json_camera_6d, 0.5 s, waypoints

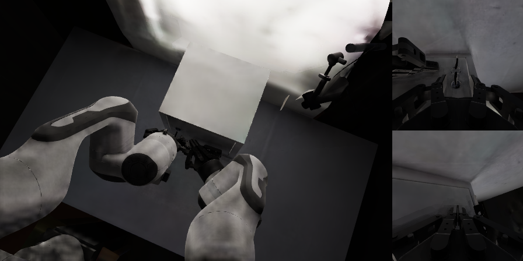R -7 46 1012, -44 -61 66, -90 28 -34, 1. L -70 18 959, 14 -19 97, -93 -37 6, 43. Camera 1084, 0 -24 -97
{"right": {"position": [-0.007, 0.046, 1.012], "rotation": [-0.022, 0.738, 0.675, -0.897, 0.283, -0.339], "gripper": 0.001}, "left": {"position": [-0.070, 0.018, 0.959], "rotation": [-0.353, 0.908, 0.224, -0.926, -0.374, 0.058], "gripper": 0.043}}

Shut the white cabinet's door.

{"right": {"position": [-0.008, 0.044, 1.019], "rotation": [-0.027, 0.750, 0.661, -0.897, 0.273, -0.346], "gripper": 0.000}, "left": {"position": [-0.065, 0.020, 0.967], "rotation": [-0.334, 0.920, 0.206, -0.930, -0.357, 0.088], "gripper": 0.043}}
